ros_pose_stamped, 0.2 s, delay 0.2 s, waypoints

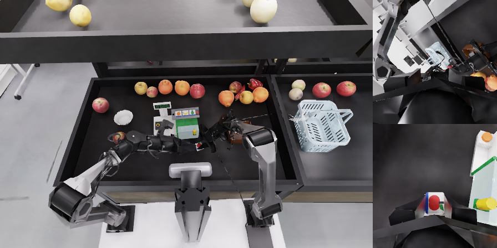R 341 -66 103, -9 55 -83, 95 30 9, 29. L 212 -12 351, 9 -91 -40, 60 37 -71, 51. Camera -160 -4 1084, 54 0 -84, -3 -100 -2
right_pose: {position: {x: 0.3412, y: -0.0656, z: 0.1030}, orientation: {x: -0.553, y: -0.780, z: -0.206, w: 0.206}}
right_gripper: {position: 0.0294}
left_pose: {position: {x: 0.2119, y: -0.0119, z: 0.3507}, orientation: {x: 0.241, y: 0.801, z: -0.506, w: 0.211}}
left_gripper: {position: 0.0515}

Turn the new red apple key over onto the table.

right_pose: {position: {x: 0.3197, y: -0.0605, z: 0.0789}, orientation: {x: -0.557, y: -0.755, z: -0.190, w: 0.290}}
right_gripper: {position: 0.0000}
left_pose: {position: {x: 0.2118, y: -0.0117, z: 0.3504}, orientation: {x: 0.240, y: 0.800, z: -0.509, w: 0.208}}
left_gripper: {position: 0.0523}
